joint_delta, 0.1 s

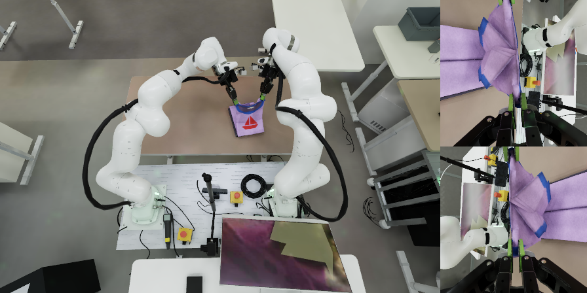R joints 14 28 -15 -78 28 57 -85, 474 -279 205, -72 31 -62, 68 13 -72, 12. L joints -23 42 -19 -59 -33 84 36, 444 -129 207, -62 -40 -67, -68 -14 72, 12. Camera -240 -25 1150, 41 -1 -91, -3 -100 0

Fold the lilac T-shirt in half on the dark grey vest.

R477586511598527464517488 L516551497541483492508488
